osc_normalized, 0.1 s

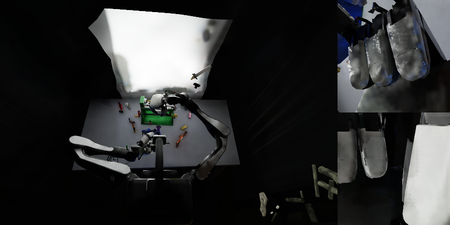R 417 15 275, -55 20 -81, -43 -90 8, 23, tips 40 99 68, 43 50 73, 26 76 4, 40 74 -8, 53 73 -26. L 301 55 206, 99 -11 7, 6 -11 -99, 16, tips 37 -94 69, 36 -51 71, 20 -73 12, 33 -72 -2, 47 -71 -16. Camera -172 -18 1301, 51 -3 -86, -1 -100 2

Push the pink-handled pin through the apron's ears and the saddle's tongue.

[0.012, -0.044, -0.025, -0.019, -0.061, -0.008, -0.05, -0.002, 0.017, 0.003, 0.000, -0.016, 0.004, 0.000, 0.000, 0.000, 0.000, 0.000, 0.000, 0.000, 0.000, 0.000, 0.063, -0.019, -0.050, 0.009, 0.017, 0.013, 1.00, 0.000, 0.000, 0.000, 0.000, 0.000, 0.000, 0.000, 0.000, 0.000, 0.000, 0.000, 0.000, 0.000, 0.000, 0.000]
